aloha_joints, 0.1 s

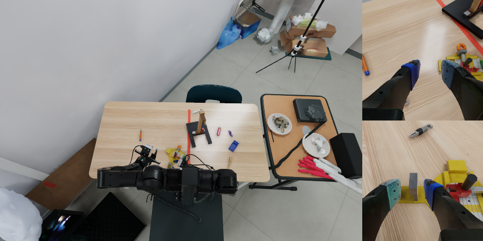R joints 6 18 -67 68 10 5 17, 174 98 60, 37 86 -34, 92 -40 0, 26. L joints 17 -87 48 111 -64 13 -30, 235 209 171, 80 -37 -48, -42 -91 -1, 25. Camera -160 24 1328, 46 2 -89, 4 -100 0
[0.290, -1.513, 0.842, 1.942, -1.115, 0.228, -0.521, 0.27, 0.104, 0.321, -1.177, 1.195, 0.169, 0.092, 0.296, 0.28]

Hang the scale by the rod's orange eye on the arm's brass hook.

[0.290, -1.513, 0.842, 1.942, -1.115, 0.228, -0.521, 0.25, 0.115, 0.276, -1.180, 1.116, 0.164, 0.092, 0.328, 0.27]
